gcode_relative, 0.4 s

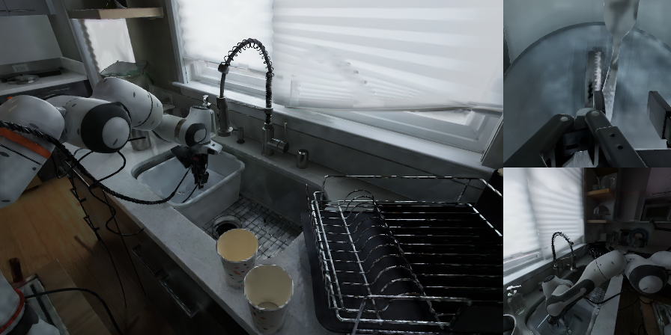R 681 218 -135, -15 5 -99, 29 96 0, 40. Camera 126 -572 537, 64 55 -53, 64 -77 -3

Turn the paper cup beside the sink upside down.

G91 G1 X-10.4 Y-7.2 Z18.1 A-0.5 B-0.8 C2.8 S40.3
